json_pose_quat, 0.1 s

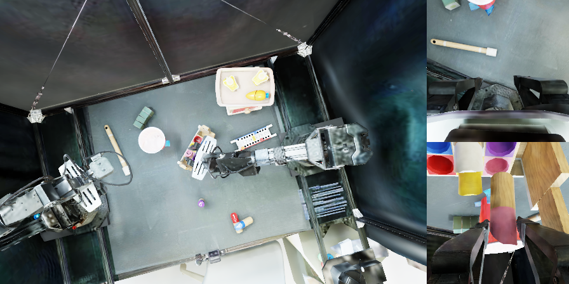R 100 -6 118, 28 49 -83, -81 58 7, 25. L 74 279 252, 4 -9 -100, -92 -39 0, 45. Camera 41 -83 1002, 9 -3 -100, -25 -97 0
{"right": {"position": [0.100, -0.006, 0.118], "rotation": [0.244, -0.430, 0.854, 0.161], "gripper": 0.025}, "left": {"position": [0.074, 0.279, 0.252], "rotation": [0.027, 0.832, -0.552, 0.041], "gripper": 0.045}}

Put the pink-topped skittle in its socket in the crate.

{"right": {"position": [0.101, -0.002, 0.104], "rotation": [0.265, -0.480, 0.821, 0.157], "gripper": 0.000}, "left": {"rotation": [0.027, 0.832, -0.552, 0.042], "gripper": 0.046}}
